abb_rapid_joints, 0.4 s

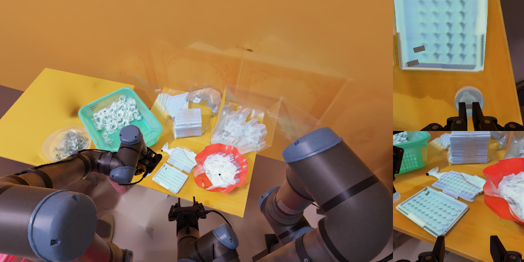R joints 23 -95 -139 -62 39 124, 209 2 80, 84 2 -53, 3 -100 0, 55. L joints -100 -96 -134 -39 91 113, 374 188 29, 0 0 -100, -84 55 0, 11. Camera -92 -25 1046, 55 -2 -84, -4 -100 0
T_ROB_R: MoveAbsJ [23.0,-95.5,-139.5,-62.3,38.6,123.6], vmax, fine, tool0;
T_ROB_R: g_MoveTo 54.8;
T_ROB_L: MoveAbsJ [-99.8,-96.1,-133.8,-38.6,90.9,113.2], vmax, fine, tool0;
T_ROB_L: g_MoveTo 10.7;

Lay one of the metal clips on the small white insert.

T_ROB_R: g_MoveTo 54.4;
T_ROB_L: MoveAbsJ [-99.8,-96.1,-133.8,-38.6,90.9,113.0], vmax, fine, tool0;
T_ROB_L: g_MoveTo 25.7;
